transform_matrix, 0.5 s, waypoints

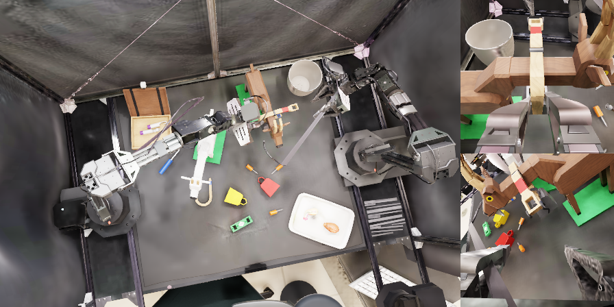R 181 -289 206, -17 78 -60, 83 -22 -52, 68. L 179 -100 192, 8 -76 -64, -99 -10 0, 13. Camera -89 61 1346, 15 -4 -99, -19 -98 1
right matrix: 0.535 0.828 -0.165 0.181 0.582 -0.220 0.783 -0.289 0.612 -0.515 -0.600 0.206; gripper: 0.068
left matrix: 0.069 -0.995 0.077 0.179 -0.639 -0.103 -0.762 -0.100 0.766 0.003 -0.643 0.192; gripper: 0.013

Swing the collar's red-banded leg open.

right matrix: 0.807 0.552 -0.207 0.172 0.459 -0.368 0.809 -0.299 0.370 -0.748 -0.550 0.186; gripper: 0.069
left matrix: 0.057 -0.996 0.072 0.168 -0.633 -0.091 -0.769 -0.097 0.772 -0.002 -0.636 0.195; gripper: 0.000
